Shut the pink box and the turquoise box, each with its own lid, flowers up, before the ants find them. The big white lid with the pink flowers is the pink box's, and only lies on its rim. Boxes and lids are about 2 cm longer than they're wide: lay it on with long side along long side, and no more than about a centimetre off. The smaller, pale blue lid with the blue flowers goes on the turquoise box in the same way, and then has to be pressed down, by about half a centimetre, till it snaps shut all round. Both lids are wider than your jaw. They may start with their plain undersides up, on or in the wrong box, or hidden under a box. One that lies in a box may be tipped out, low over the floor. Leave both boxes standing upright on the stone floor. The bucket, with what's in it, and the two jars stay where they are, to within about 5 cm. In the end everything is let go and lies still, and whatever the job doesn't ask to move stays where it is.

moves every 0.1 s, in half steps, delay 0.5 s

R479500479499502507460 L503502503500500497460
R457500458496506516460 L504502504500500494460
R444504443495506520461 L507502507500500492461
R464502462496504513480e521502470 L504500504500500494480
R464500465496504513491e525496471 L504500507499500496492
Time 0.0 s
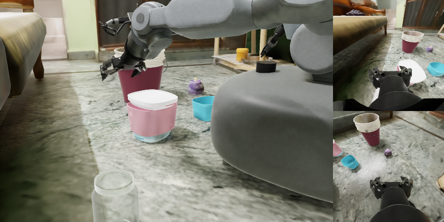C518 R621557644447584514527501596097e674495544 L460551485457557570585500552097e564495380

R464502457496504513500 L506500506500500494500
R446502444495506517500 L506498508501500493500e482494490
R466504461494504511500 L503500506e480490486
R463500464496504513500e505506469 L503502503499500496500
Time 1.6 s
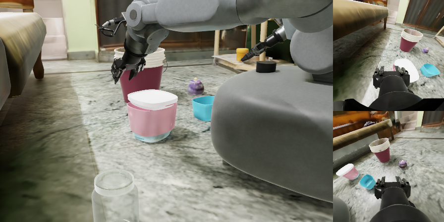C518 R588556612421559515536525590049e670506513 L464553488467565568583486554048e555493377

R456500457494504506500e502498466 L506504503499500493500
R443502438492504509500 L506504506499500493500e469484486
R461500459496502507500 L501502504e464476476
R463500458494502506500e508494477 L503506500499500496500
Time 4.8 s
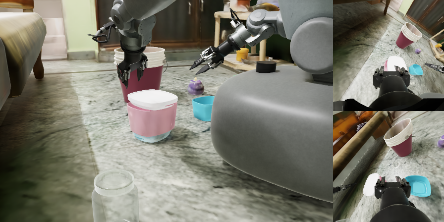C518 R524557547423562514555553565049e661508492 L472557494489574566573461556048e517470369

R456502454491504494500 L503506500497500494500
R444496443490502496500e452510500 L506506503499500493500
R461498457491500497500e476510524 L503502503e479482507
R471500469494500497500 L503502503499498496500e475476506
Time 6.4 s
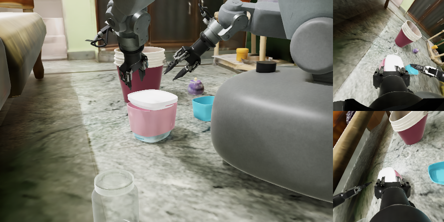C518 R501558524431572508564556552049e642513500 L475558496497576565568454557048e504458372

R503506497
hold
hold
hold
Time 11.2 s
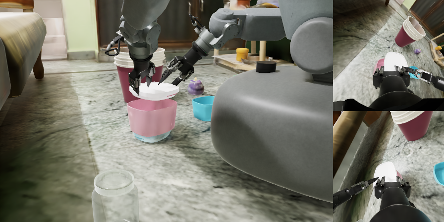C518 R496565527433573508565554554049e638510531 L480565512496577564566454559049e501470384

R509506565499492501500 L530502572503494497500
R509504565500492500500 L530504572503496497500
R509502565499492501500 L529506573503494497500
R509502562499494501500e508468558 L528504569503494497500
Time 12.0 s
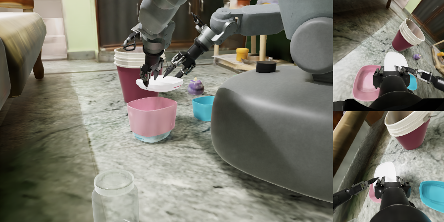C518 R500566551432573500558555560049e643503549 L486566535489577563560454566049e503484401

R509522556499492501500e493464547 L522522569501494499500
R509524551500492500500e492462548 L525522563
R510536544499494499500 L525532555501496499500
R509548537497494500500 L520544554
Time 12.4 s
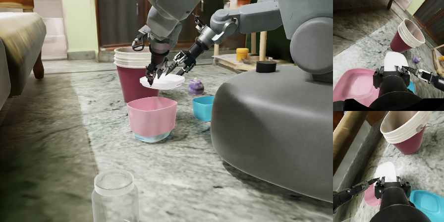C518 R503567565432573497556554563049e644496559 L490568548486577563556454569049e505491412

R509546531 L522542546500498497500
R503550525497496500500e472486520 L513546541501496499500
R500556523e462486519 L509556540
R504554518499496499500 L516552532
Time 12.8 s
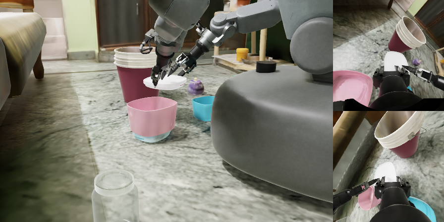C518 R504572577431572494552555565049e642491566 L492572559483577562553454571049e508496423

R503556514499494499500 L513552530499498499500
R497556517 L509552534e530512552
R499552518 L512548531500498500500
R497546509 L509544523
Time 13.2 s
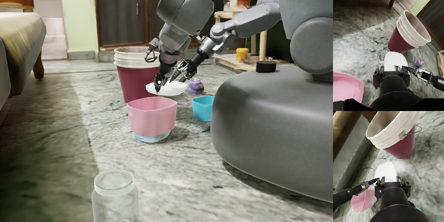C518 R506582585431572493551555566049e638489568 L494582567482576562551453572049e513499433

R493536504499496501500 L503538520
R494532500 L504532516500498500500
R494526500 L506526514
R493518496 L506516511
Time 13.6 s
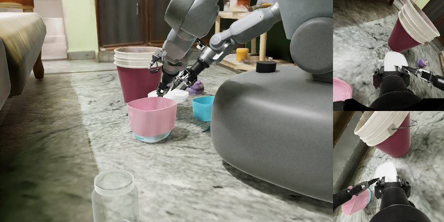C518 R508593590432573491550555567049e631489569 L497593572482577561550454573049e517501441

R491512494 L504512510
R490510493e480496500 L503510508e492492514
R491512492e480496500 L504512507e490492513
R491512489 L503512506
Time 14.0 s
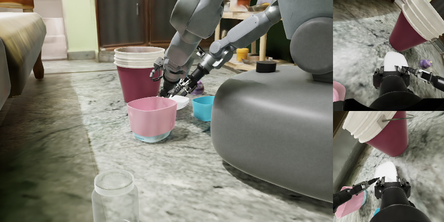C518 R509599593432573490549555568049e625490567 L497600575481577561549454574049e520502447

R490512487 L501512504
R491510492 L501508507
R491504492 L503502508
R491500492 L504500507
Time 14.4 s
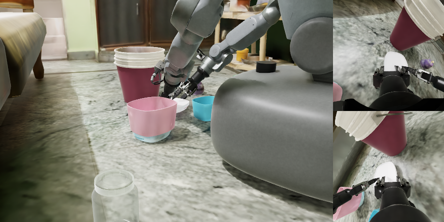C518 R509602594432573490549555568049e622490567 L497602575481577561549454574049e520501449

R491498492 L504498507
R491496492 L504496507
R491496492 L504496507
R491496492 L504496507
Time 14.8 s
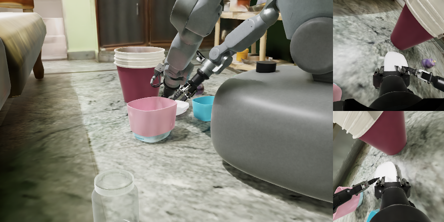C518 R509605593432573490549555567049e620490566 L497605575481577561549454574049e520501451

R493496493 L504496507
R493496493 L504496507
R493498493 L506498506
R493498493 L504498504
R494498492 L504498504
R496498493 L506496506
R496498493 L506496506
R496498493 L506496506
R496498493 L506496506
R496498493 L506496506
R496498493 L506496506
R497498497 L504498501
R500500500 L503500500
R509498514 L494496489
R516496524 L486496475
R519456527 L486456478
R523420534 L489420483
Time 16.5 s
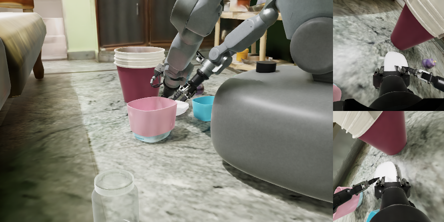C518 R508605593432573490549555568049e619490566 L496605575480577561549454574049e520501451

R523392539 L489392497
R523392537 L493390499
R519434530 L490438493
R514476525 L489480492
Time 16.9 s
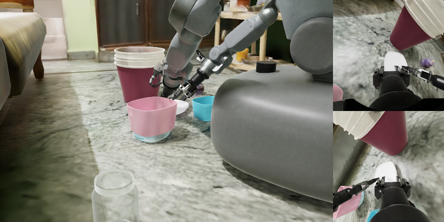C518 R509602593432572487547557567049e622488568 L497602573482577561550453573049e518501447

R517504520 L487508485
R516508518 L486512483
R517508520 L486512483
R517508520 L486512483
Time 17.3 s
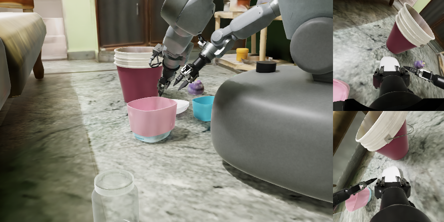C518 R510582596431571488547557568049e634483574 L496581574482576563550452572049e514499440

R514506517 L487508487
R507504510 L491504492
R503502506 L496502496
hold
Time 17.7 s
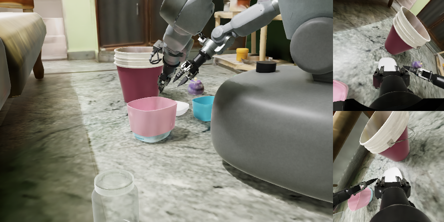C518 R510582596431571488547557568049e635482575 L497582574482576563550452572049e513499440

hold
hold
hold
L493468470489506497491
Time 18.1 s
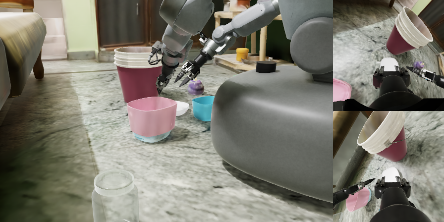C518 R512583598432572489548556568049e636482575 L495583573481576562550453573049e512498438

L485436441479514496491
L470414434480516497494
L477422430480516497500
L481450428483514497500
L481464437487510499500
L484476437487508499500e453452465
L484478437487510499500e447444465
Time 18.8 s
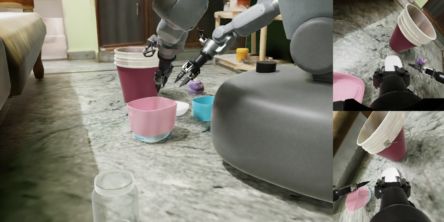C518 R512583598432572489548556568049e636482575 L492574561488585552553462575041e507495433

L477482432487510502500
L484486434487510499500
L487486434487510499500e464450468
L481484434487510499500e460442469
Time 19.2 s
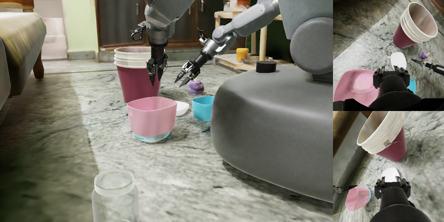C518 R512583598432572489548556568049e636482575 L489568546494590542558469575041e499488425

L481484434487510499500
L484486434487508499500
L484486434487508499500
L482486432487510499500e453408485
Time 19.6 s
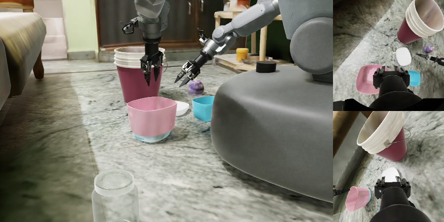C518 R512583598432572489548556568049e636482575 L485565532497594533563476574041e492479418

L481486431487510499500e453396491
L481488428484510499500
L484490434486508500500
L490492459492506500500
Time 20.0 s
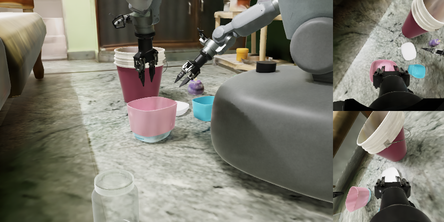C518 R512583598432572489548556568049e636482575 L482562518501597524566481572041e485467413

L494494466493506499500e483444506
L494494466493506499500
L490494465494504500500
L495496470496504499500
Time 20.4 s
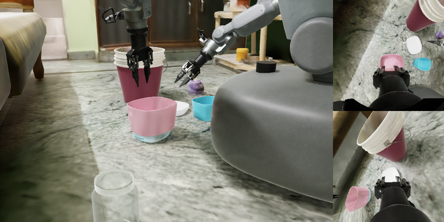C518 R512583598432572489548556568049e636482575 L478559505503599515571487570041e478450411

L497496477496502499500e493462510
L497496483496502499500
L498498487
L498498487497502500500
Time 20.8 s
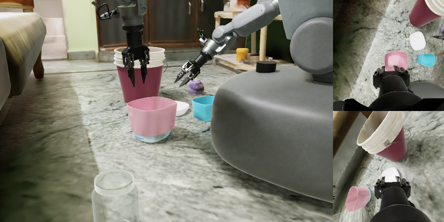C518 R512583598432572489548556568049e636482575 L476558498504599511573490568041e475440412

L497498486497502500500e494472511
L500496486497504500500e494470511
L500498492
hold
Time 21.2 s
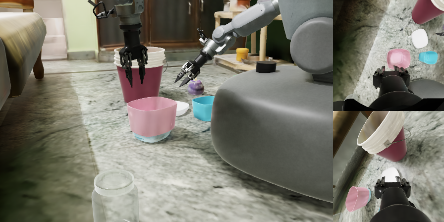C518 R512583598432572489548556568049e636482575 L475558495505600508573491567041e474434413

hold
hold
hold
L497528511
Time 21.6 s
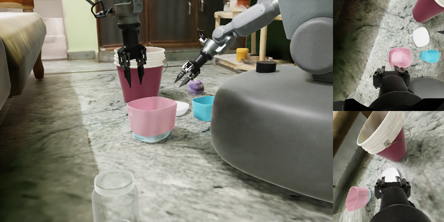C518 R512583598432572489548556568049e636482575 L474557492505600506574493567041e473431414

L490556521500498500500
L487560516
L482560513e493512555
L485560516e495510559
L485550510497498500500
L486542503
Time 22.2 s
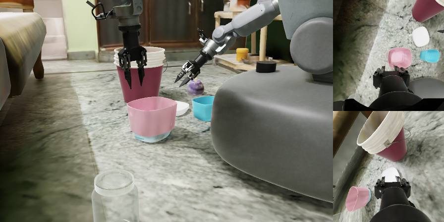C518 R512583598432572489548556568049e636482575 L475562495505600507575492566041e473432418

L492538500
L494534500e500502534
L497524500e499490533
L493516499
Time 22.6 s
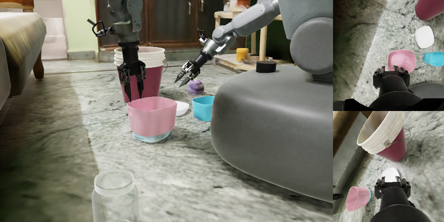C518 R512583598432572489548556568049e636482575 L473573498505600506574492567041e472435428

L493516499
L497516500
L500518497e500494523
L499516499e500492528
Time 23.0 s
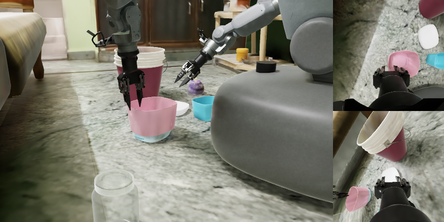C518 R512583598432572489548556568049e636482575 L473580498506600506574492567041e472438433

L496514499
L494510500
L497506500
Le500494508
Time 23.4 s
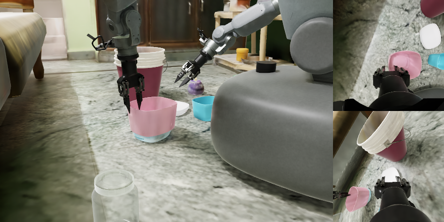C518 R512583598432572489548556568049e636482575 L473583499506600506573492567041e472438436

Le499492507
hold
hold
hold
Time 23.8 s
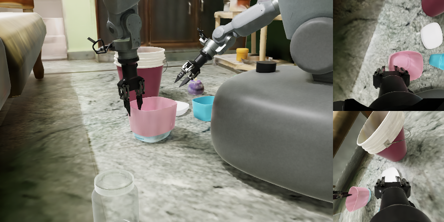C518 R512583598432572489548556568049e636482575 L472584499505600506574492567041e472437440

hold
L499500499500500500460
L500500500500500500460
L500500500500500500471
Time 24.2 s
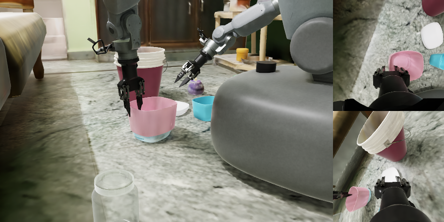C518 R512583598432572489548556568049e636482575 L472584498505600506574492567041e472437440

L500500500500500500491
hold
hold
hold
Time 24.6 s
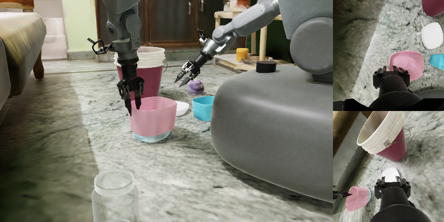C518 R512583598432572489548556568049e636482575 L472585498505600506573492567009e472437441

hold
hold
L500488500
L500474500
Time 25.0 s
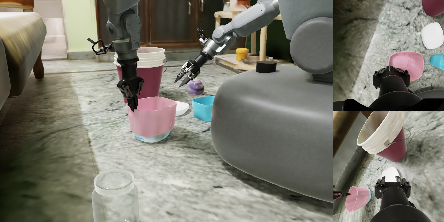C518 R512583598432572489548556568049e636482575 L472585498505600506573492567005e472436440

L501458499
L503452497
L504470499e497470497
L504490499e500484506
L504502496
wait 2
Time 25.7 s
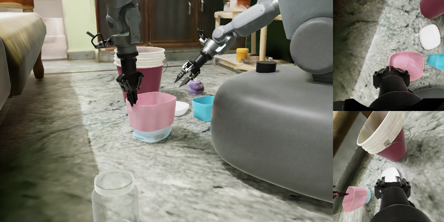C518 R512583598432572489548556568049e636482575 L471577499505600506573492568005e472433439

hold
L508474477500514500496
L514450452500528500496
L518470436501530499496
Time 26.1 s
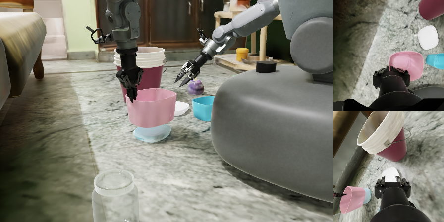C518 R512583598432572489548556568049e636482575 L472576498505600506573492568005e471429437

L525502432501530499496e500472475
L523514439499522499496e500476497
L515518442499520499496
L515526442500522500496
L516530435499520499496
L522532435499520499496e500498503
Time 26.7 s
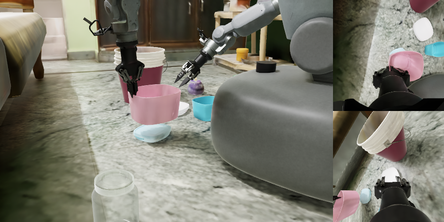C518 R512583598432572489548556568049e636482575 L474572487506600506586492551005e471424431

L516532438500520500496e500498508
L516528438497520500496
L510518462499512499496
L510520476500508500496
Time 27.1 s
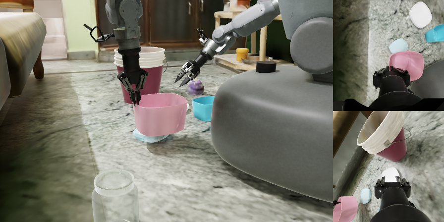C518 R512583598432572489548556568049e636482575 L477576476507600504593492537005e471422429

L504526479500506500496
L503528475500506500496
L498522482
L498512490
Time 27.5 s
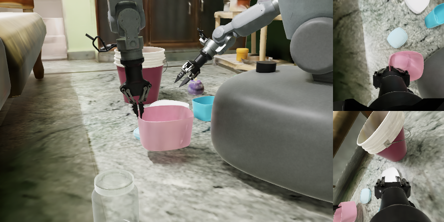C518 R512583598432572489548556568049e636482575 L480581465508600503597491525005e471423429

L499512496
L499514499
L500516500
L499516501
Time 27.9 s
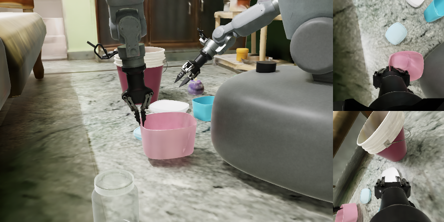C518 R512583598432572489548556568049e636482575 L481586462508600504597491521005e471426429

L497516503
L497512503
L497506503
hold
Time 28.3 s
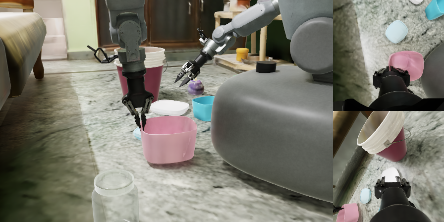C518 R512583598432572489548556568049e636482575 L481588461508600503597492521005e471428430

hold
hold
hold
hold
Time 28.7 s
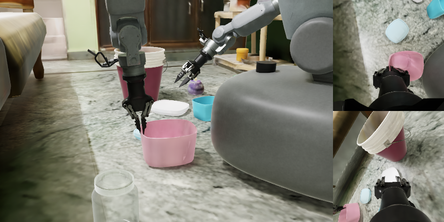C518 R512583598432572489548556568049e636482575 L481591461508600503597492521005e471429431

hold
L500500500500502500536
L500500500500502500536
L499500499499500501529
L499500499499500501510
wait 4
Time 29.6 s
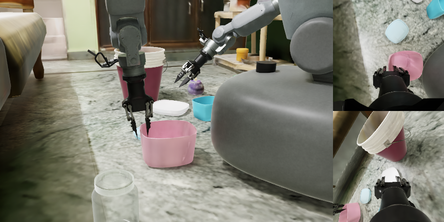C518 R512583598432572489548556568049e636482575 L481591461508600503597492521038e471430432

L499474499
L496446499
L494420500
L500408497
L501398499
L503396500
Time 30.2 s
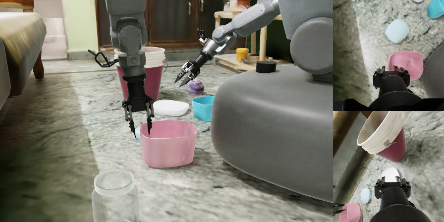C518 R512583598432572489548556568049e636482575 L481589461508600503598492520039e471427430

L504438501
L507480501
L506500494
hold
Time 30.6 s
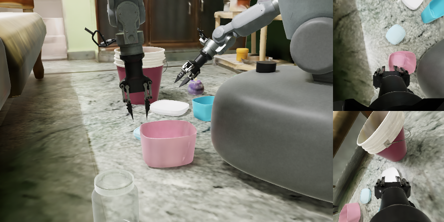C518 R512583598432572489548556568049e636482575 L479571461507600502598493520039e472416423

hold
hold
hold
hold
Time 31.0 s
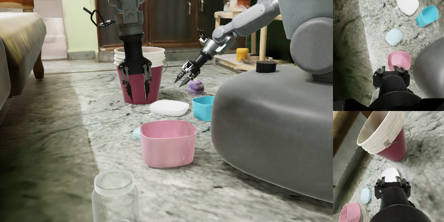C518 R512583598432572489548556568049e636482575 L480563461507600503598492520039e474409417

hold
R498506476510488501460 L499506507501492499517
R497510452521474504460 L496512516501484499517
R494512432524468504462 L492516520501480499512e495506534
R496514432524468504482 L493516521500480500500e493502541
R496512432524468504500 L492516517500482500500
R496512432524468504500 L493518516500482500500
R495510434523470505500 L490516521500480500500e496510524
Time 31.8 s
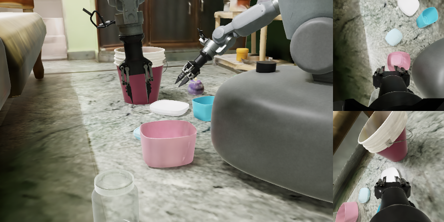C518 R511583595431572489541551575019e636482575 L480564462508600504596491526053e474409418

R494510435523470505500 L492516523501480499500e496508527
R494512432524468504500 L489516520500482500500
R491510432524468504500 L490516516500480500500
R491510429524468507500 L492514523503480500500
